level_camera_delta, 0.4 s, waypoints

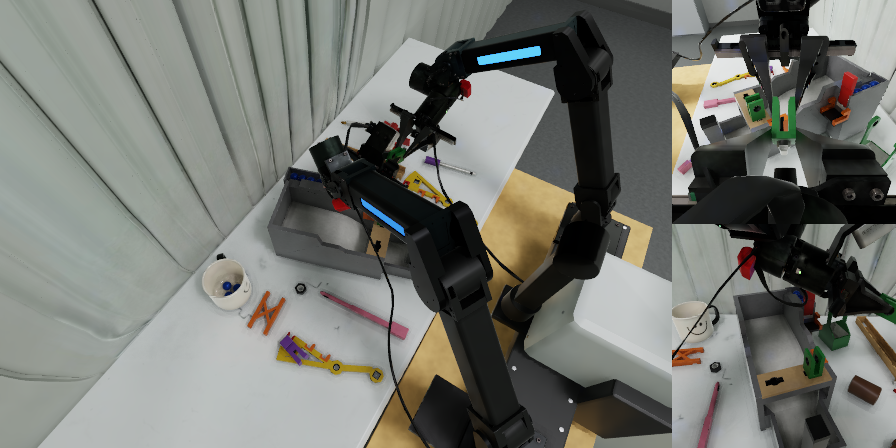R 140 676 598, -61 38 -70, -75 4 66, 22. L 115 670 571, 63 36 68, -73 1 68, 23. Camera 874, -1 86 52, 100 1 0

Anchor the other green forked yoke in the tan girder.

R500500498500499500515 L491507492476486509477
